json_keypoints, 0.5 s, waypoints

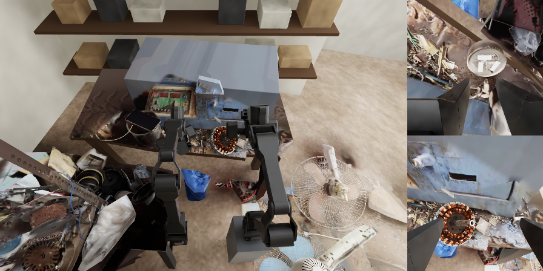R 348 -152 279, 77 0 -64, 0 -100 -1, 86. L 412 161 93, 33 16 -93, -43 90 0, 29. Camera -174 36 981, 57 -1 -82, -6 -100 -3
{"right": {"points": [256.4, -151.8, 356.4, 348.6, -98.6, 279.7, 348.3, -204.6, 279.0]}, "left": {"points": [371.6, 142.2, 204.5, 401.1, 182.9, 92.8, 422.1, 138.8, 93.0]}}

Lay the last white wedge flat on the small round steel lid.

{"done": true}
